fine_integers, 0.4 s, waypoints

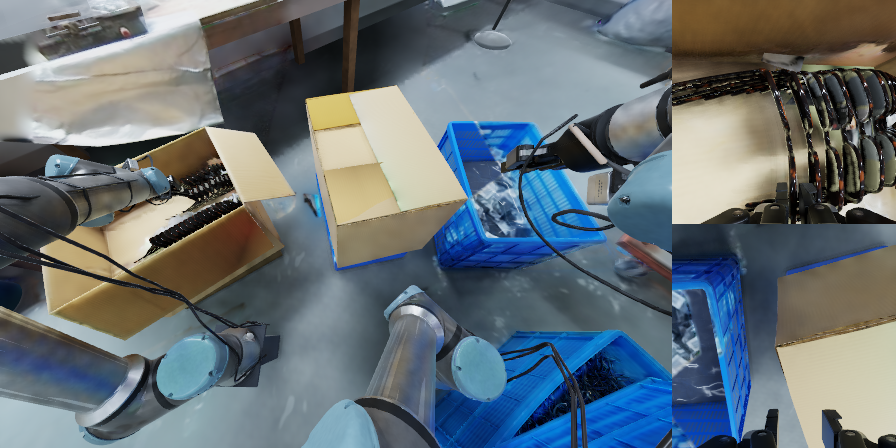R 371 -368 778, 47 -1 -88, 3 100 1, 34. L 544 601 432, 37 -36 -85, 33 -81 49, 11. Camera 69 -3 1108, 45 1 -89, 1 -100 0
37067,-36763,77845,356,26487,10,3385,54391,60148,43233,25876,5887,4038,1132

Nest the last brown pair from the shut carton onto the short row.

37073,-36774,77853,359,26487,6,3417,53290,61182,46312,25867,5886,4046,1086
